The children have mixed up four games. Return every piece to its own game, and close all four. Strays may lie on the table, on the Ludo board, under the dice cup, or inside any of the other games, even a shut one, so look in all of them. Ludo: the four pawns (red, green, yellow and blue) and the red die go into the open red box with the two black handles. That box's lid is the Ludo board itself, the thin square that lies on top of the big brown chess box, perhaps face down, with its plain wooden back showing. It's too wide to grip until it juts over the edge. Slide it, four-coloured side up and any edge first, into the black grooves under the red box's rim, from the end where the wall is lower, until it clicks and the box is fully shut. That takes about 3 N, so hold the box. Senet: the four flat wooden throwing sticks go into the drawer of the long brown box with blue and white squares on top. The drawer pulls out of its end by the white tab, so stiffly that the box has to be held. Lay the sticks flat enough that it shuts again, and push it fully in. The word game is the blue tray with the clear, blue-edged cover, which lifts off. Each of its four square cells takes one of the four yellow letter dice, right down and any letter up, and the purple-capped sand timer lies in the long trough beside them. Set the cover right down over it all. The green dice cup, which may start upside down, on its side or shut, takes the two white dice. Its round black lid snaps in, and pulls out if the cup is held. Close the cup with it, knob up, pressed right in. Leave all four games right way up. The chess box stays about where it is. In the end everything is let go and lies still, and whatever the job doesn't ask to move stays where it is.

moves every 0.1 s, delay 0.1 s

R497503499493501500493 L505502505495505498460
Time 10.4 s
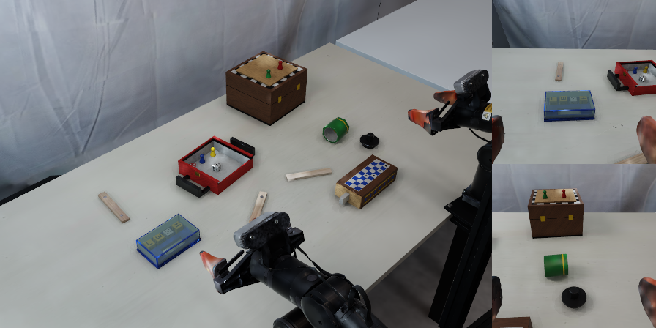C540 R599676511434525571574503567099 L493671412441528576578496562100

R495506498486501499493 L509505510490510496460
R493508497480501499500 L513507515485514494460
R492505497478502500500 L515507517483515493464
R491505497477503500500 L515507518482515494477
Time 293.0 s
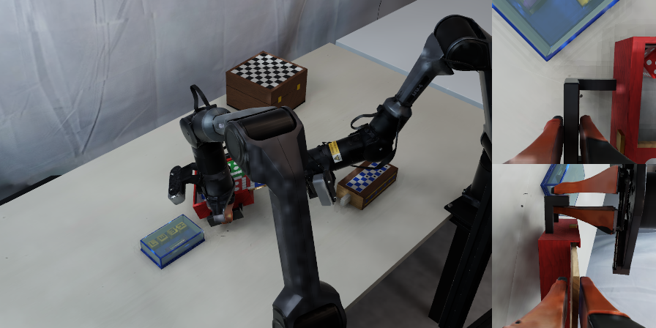C540 R509693476407536493464407502004 L488707459518598500496500600010

R498503503497498499497 L507499501500507499491
R498504501498502499497 L507499501500507499491
R497504499499504499497 L507499501500507499491
R496504498500505499497 L507499500500507499491
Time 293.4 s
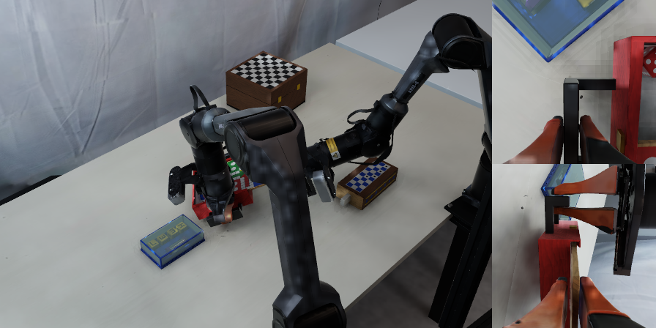C540 R508693477407536489464407502004 L488707459518598500496500600010

R496504498500506499497 L507499501500506499491
R496504499501506499497 L509499501500505498491
R495504500501506499497 L509499502500504498491
R496504501501505499497 L509499502
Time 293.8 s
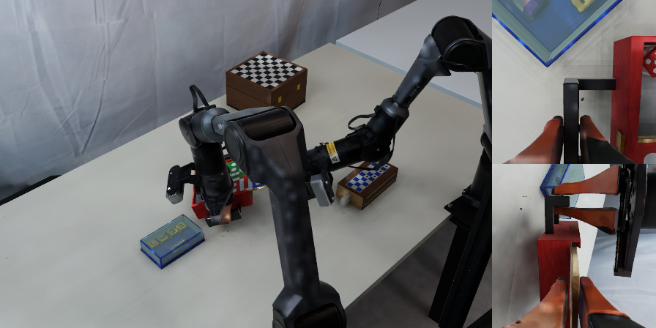C540 R508694476407536494464407503004 L488707459518598500501500600010

R497502501500503499497 L506499501
R497502502499500500497 L503499500
R496502504498497500497 L502499499
R494502503
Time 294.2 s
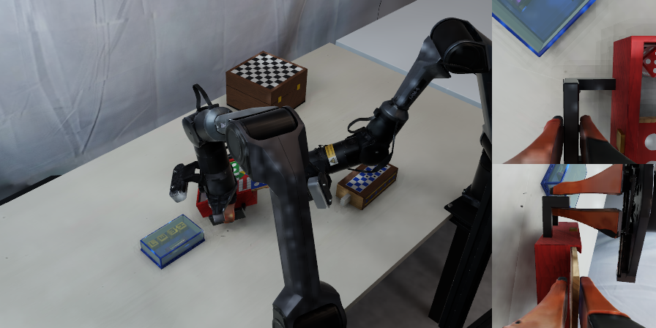C540 R507694476407537496463407503004 L489707459519598500503499600010

R491503502
R492503501
R492504501499501500497 L502500499
R491504501 L502500499
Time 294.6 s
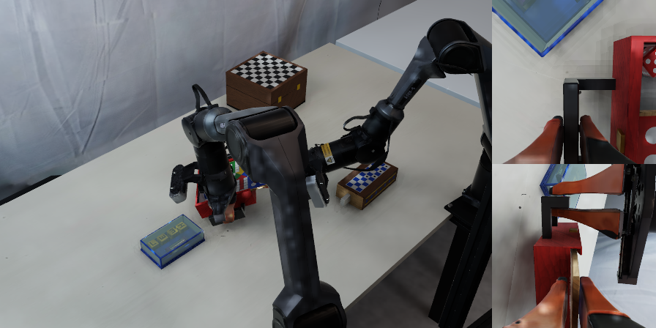C540 R506695476407536494464407503004 L489707459519598500500500600010

R492503501 L502499499
R495502501 L502500499
R497502501
R497502501
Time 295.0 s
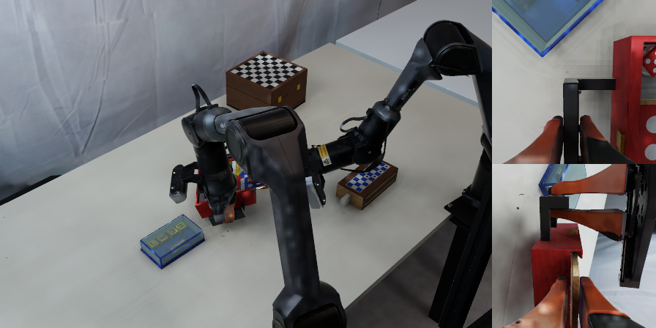C540 R504695476407536494464407503004 L489707459519598500500500600010

R497502501
R498502501
R498501501
R498501501
R498501501
R503500501
R507498501
R507499501500501499517
R505499501500501500517
R503499501500501500512 L498500499
R503500499 L495500501500494501491
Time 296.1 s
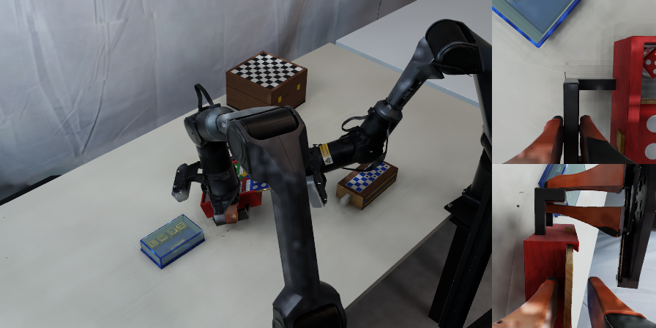C540 R505695477407536495464407504019 L491707459520598498507500600010

R503501499 L495500501500494501491
R503501499 L495500501500494501491
R503501498 L495500502501495501491
R502500497 L495500502501496501491
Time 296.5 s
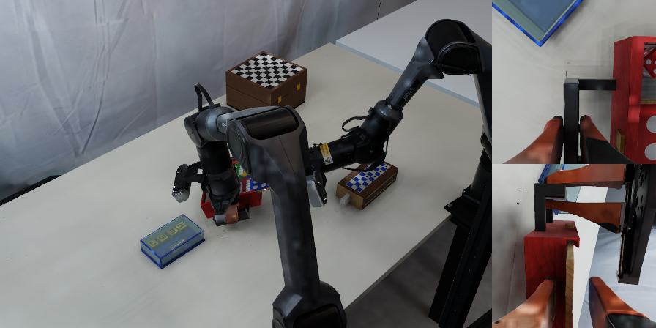C540 R505695477407536496464407504020 L491707459521598498506501600010

R501499497 L496500502
R506498504501501500500 L497500503
R510498509502503499500 L497500502
R511498512502504499500 L497499502
